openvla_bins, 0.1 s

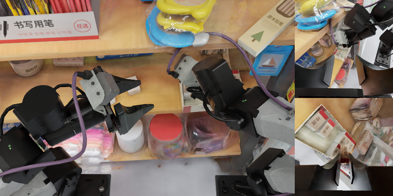R 185 -30 904, -2 -35 94, 51 -81 -29, 19. L -12 -7 724, 88 -43 19, 47 81 -35, 53. Camera 853, -3 -51 -86

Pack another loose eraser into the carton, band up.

125 125 130 137 126 142 21 130 131 136 104 113 114 158
